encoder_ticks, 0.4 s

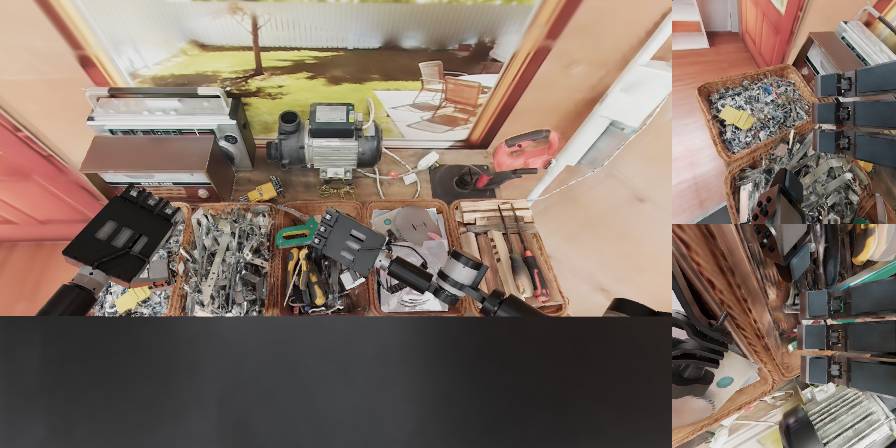R joints 103 -72 -126 -66 -23 -21 4, 379 -22 69, 41 -22 -89, -87 -40 -30, 17, tips -113 -70 127, -92 -90 121, -68 -108 122, -47 -128 116. L joints -71 -33 -13 135 -94 88 -68, 281 348 255, -5 38 -92, 94 34 9, 41, tips -112 65 131, -107 111 130, -84 131 131, -61 150 124. Torso joints 109. Base. Head 0 63. Camera 42 0 864, 45 -1 -89, 0 -100 1
3215,1229,614,1299,1790,1812,2099,17,-113,-70,127,-92,-90,121,-68,-108,122,-47,-128,116,1235,1677,1906,3585,973,3047,1273,41,-112,65,131,-107,111,130,-84,131,131,-61,150,124,109,0,0,2048,2048,2765

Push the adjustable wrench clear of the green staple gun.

3215,1216,622,1332,1787,1792,2084,16,-113,-69,127,-92,-91,122,-68,-108,122,-47,-129,116,1235,1677,1906,3585,973,3047,1273,40,-112,65,131,-107,110,130,-84,131,131,-61,150,124,109,0,0,2048,2048,2765
